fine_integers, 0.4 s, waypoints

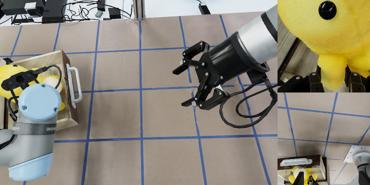R 369 -110 377, -8 63 -77, -99 -12 1, 88. L 399 359 225, 30 57 -77, 63 -72 -28, 38. Camera 175 -24 784, 42 3 -91, -2 -100 -5
36857,-11006,37722,-19437,17257,7083,8778,39948,35948,22549,-24541,-7853,-6713,3838

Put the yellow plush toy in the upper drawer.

36882,-11030,37742,-19419,17278,7075,8777,39840,35865,22334,-24546,-7824,-6683,771
